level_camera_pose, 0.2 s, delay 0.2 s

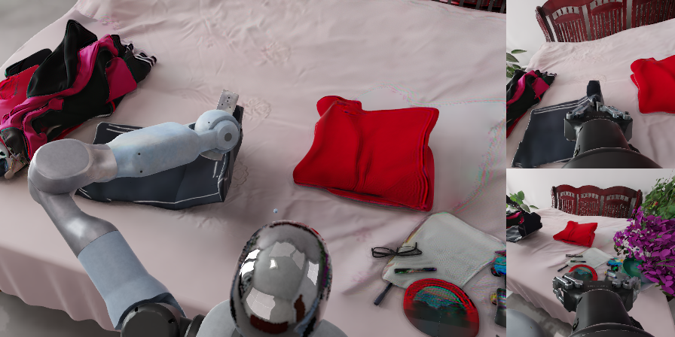R 548 1218 537, -6 55 83, 100 -2 8, 103. L -72 1223 1117, 2 71 71, 94 22 -25, 9. Camera 1490, 0 78 62, 100 0 0
R637804384494555583600498508103 L482806529502571571594522475009

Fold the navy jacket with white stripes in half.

L470799532503569572595521476000
